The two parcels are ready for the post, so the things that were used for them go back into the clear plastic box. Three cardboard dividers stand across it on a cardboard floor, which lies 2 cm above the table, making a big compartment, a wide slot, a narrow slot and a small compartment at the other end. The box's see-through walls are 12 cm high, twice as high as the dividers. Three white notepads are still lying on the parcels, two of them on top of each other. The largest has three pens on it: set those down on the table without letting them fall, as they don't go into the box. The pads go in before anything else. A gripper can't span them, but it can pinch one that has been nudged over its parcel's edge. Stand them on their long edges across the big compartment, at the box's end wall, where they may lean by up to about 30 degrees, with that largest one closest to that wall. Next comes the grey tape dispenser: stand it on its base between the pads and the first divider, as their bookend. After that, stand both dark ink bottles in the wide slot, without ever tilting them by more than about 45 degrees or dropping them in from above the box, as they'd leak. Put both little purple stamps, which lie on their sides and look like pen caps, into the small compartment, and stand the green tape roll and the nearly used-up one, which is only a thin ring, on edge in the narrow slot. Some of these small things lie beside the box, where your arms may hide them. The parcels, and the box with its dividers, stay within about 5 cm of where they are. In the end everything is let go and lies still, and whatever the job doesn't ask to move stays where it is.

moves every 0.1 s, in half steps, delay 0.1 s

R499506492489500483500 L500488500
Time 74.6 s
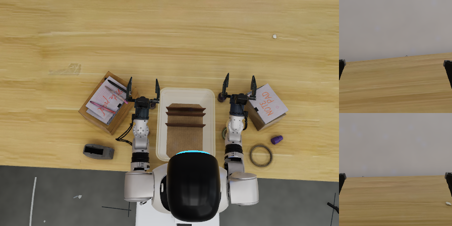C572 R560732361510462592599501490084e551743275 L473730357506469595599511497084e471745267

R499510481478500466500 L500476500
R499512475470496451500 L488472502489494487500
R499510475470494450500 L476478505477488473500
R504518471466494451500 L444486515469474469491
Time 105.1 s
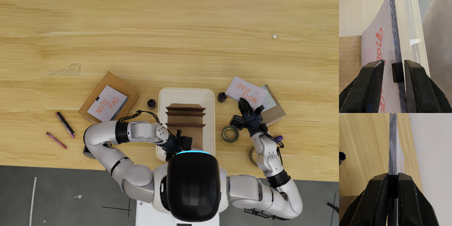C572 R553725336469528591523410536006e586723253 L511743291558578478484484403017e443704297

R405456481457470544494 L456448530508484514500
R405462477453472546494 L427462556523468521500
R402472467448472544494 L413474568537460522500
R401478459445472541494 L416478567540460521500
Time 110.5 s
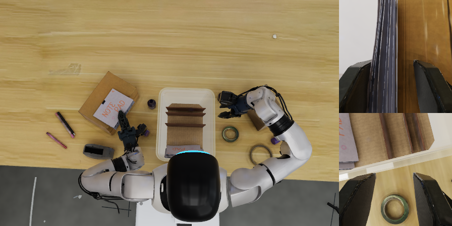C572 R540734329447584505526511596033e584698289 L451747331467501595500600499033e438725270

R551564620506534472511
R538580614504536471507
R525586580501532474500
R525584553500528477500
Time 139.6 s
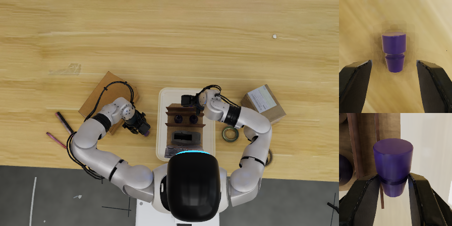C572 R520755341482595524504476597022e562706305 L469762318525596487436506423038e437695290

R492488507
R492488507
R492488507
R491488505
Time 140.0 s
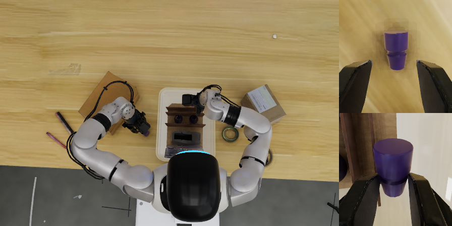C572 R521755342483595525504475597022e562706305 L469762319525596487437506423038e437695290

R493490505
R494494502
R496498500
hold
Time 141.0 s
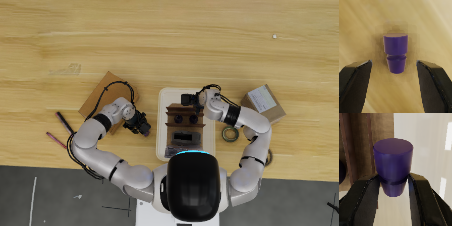C572 R519755342481595526503474596022e561706305 L470763318526596486437506423038e437696291

R506530504 L494550502
R503518501 L495530504
R504514499 L494514502
R505510496499500496514 L494504500503500501470
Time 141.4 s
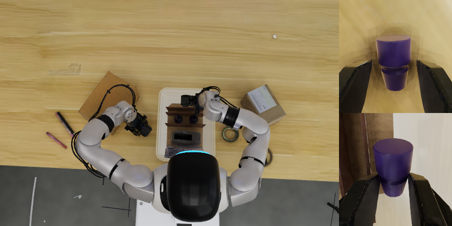C572 R519758343481594528504472596022e561709304 L470770318526596487437506423038e439700292

R504510494497500497508 L496504500501500502470
R505510496497500499505 L496502500501500502483
R505510496497500499505 L496502500501500502485
R505510496499500498505 L497502497500500500485
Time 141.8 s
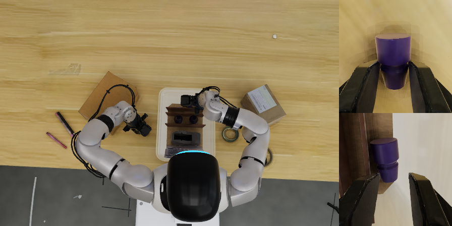C572 R519758343481594528503473596024e561709305 L470770318526596487437507422024e438700292

R505510496499500498505 L496502500500500500485
R505510496497500499505 L496502500
R505510496497500499505
R507468491493506498505
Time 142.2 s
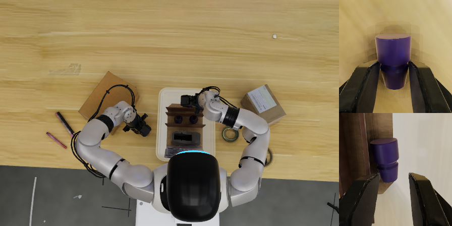C572 R519758343481594528503472596024e561708305 L470770318527596488437508423024e438700292

R511428483489510500505
R523392461481506518500 L494460502502494493490
R533382442475498535500 L490418508506488483490
R552394424476488550500 L495376521507480480490
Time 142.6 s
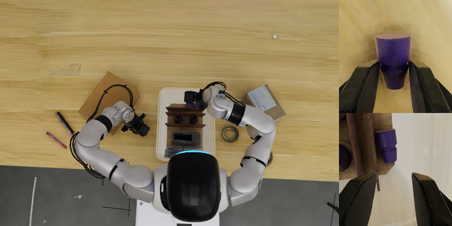C572 R524746340478595523508479597029e566702303 L467768319527596489440508421024e437698291

R557404416480480559500 L507358534510478481490
R573450412485486555500 L525356537506474489490
R576482413491494549500 L540358536503472492490
R563530420495506536500 L573372534501472491490
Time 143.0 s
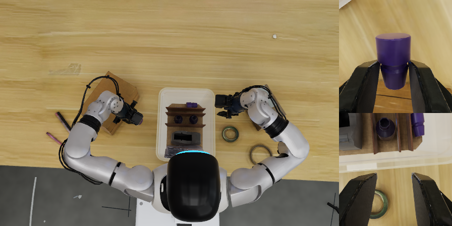C572 R540736326452587509512496599029e585699286 L466744324533594498452515413024e435689285

R549554432497516527500 L594386532500470489490
R524578446502522521500 L619422535501468487490
R517592455503528518500 L630448542502464484490
R503590475512526519500 L623502551504460488490e560510573
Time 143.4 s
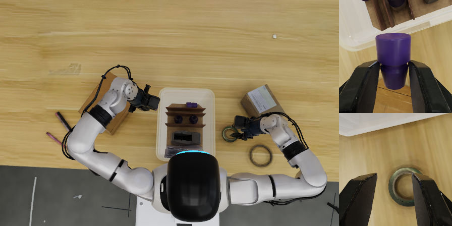C572 R551751312442581511524505597029e592699267 L483728331537593505469518407024e440684291

R503586490515526518500 L609540559508456493490e568530577
R503554501512516508500 L574582559512460504490
R507524502505508502500 L546598557516464513490
R506504500 L518598540517474517490
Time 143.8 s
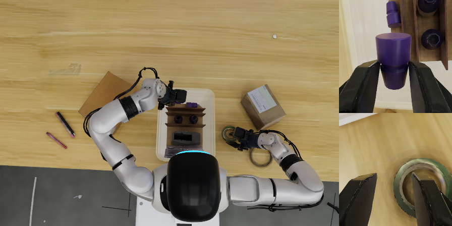C572 R551764310437574524536501593029e593704262 L501739339535592515489520403024e452689304

R503502497 L505588528515482518490
R502502495 L497544520513492510490
R502502495 L501510514510498503490
R501502497 L501492513506498500490
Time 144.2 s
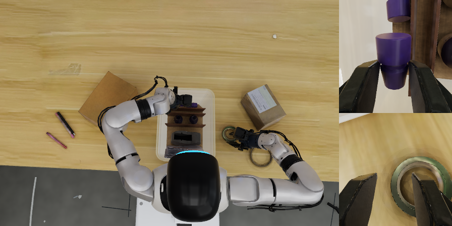C572 R551764310437574525537500593029e593704261 L503754341525594523496524403024e458697308

L505490509
L507490506
L508490505
L508490505
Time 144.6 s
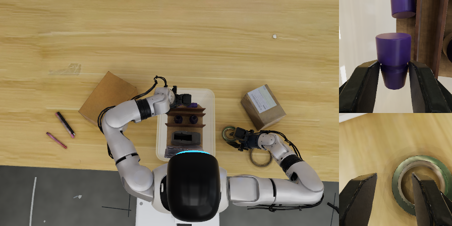C572 R551764310437574524537501593029e593704261 L502754342524594524497525403024e458697308

L507490506
L505494502
L503496501
hold
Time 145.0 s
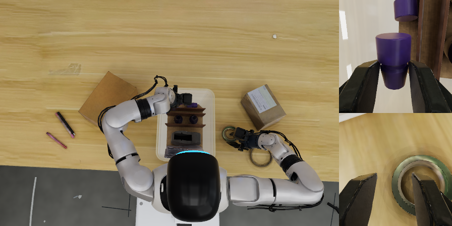C572 R551764310437574524537501593029e593704261 L503753343525594525497526404024e458697308

hold
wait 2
R501520497 L497508499500502500490
R503542497 L496514500
R504544499 L496530500
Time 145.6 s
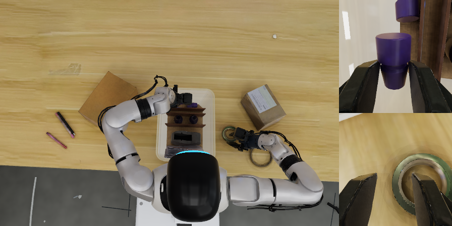C572 R551766309437574524538502592029e592705261 L503753343525593525497527404024e458697308

R504536499 L494546500
R502518499 L496536500
R500508500 L497518499
R501506497501496497471 L497508497500502500514
